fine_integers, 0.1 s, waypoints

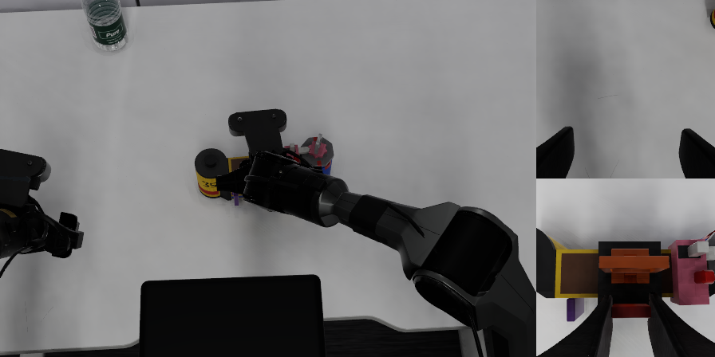R 333 -7 98, 49 2 -87, 6 -100 1, 23. L 238 287 174, 45 -13 -88, -27 -96 1, 68. Camera -193 17 1144, 45 -2 -89, -5 -100 0
33326,-696,9768,-30301,-913,-8010,2321,23768,28698,17366,29495,-3944,7358,6795

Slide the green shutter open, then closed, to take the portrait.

33326,-696,9768,-30309,-976,-8044,3764,23736,28664,17442,29545,-4054,7261,6830
